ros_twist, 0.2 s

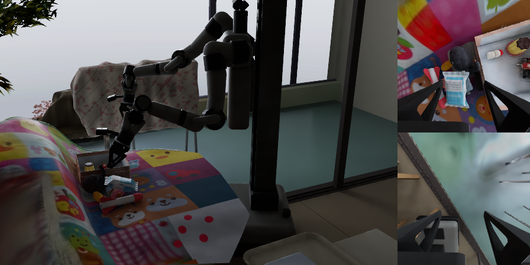R 596 -296 67, 15 0 -99, 0 -100 0, 89. L 519 400 114, 46 25 -85, 16 -97 -19, 86. Base. Camera 123 1990 822, 4 -94 -34, -100 -4 0

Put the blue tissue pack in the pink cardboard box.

right_twist: {linear: {x: 0.000, y: 0.000, z: 0.000}, angular: {x: 0.00, y: 0.00, z: 0.00}}
right_gripper: {position: 0.089}
left_twist: {linear: {x: -0.037, y: 0.029, z: -0.011}, angular: {x: 0.05, y: 0.01, z: -0.05}}
left_gripper: {position: 0.087}
cmd_vel: {linear: {x: 0.000, y: 0.000}, angular: {z: 0.00}}
